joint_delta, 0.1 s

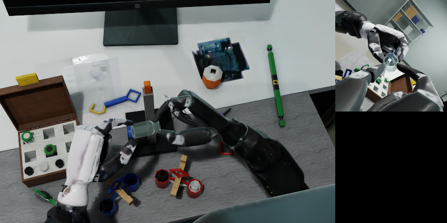R joints -31 -12 20 -4 0 -14 14, 400 39 272, -12 99 -3, 70 11 71, 17, tips 3 91 172, 5 133 184, -7 91 119, -27 92 121, -46 95 119. L joints -18 23 -13 -31 18 10 -3, 402 86 262, 27 -95 -14, 69 9 72, 25, tips 14 103 164, 16 153 170, 22 103 108, 41 105 108, 58 110 104. Camera 107 80 868, 47 -10 -88, -20 -98 0

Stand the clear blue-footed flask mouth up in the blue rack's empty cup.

R500500500500500500500489 L500500500500500500500517t500500500i500500500
